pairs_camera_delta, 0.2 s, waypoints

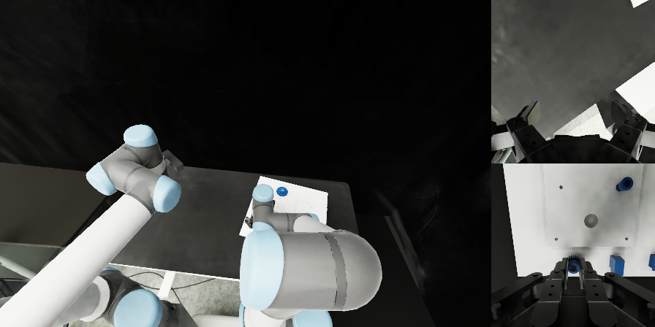R 57 309 997, -3 71 71, 95 23 -19, 13. L -291 122 794, -3 68 73, 71 53 -47, 85. Camera 964, 3 -70 -71

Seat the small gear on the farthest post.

R: position x=+1 y=-20 z=-19 rotation rx=+0.2 ry=+0.0 rz=+0.0 grip=-13 | L: position x=+0 y=+0 z=+0
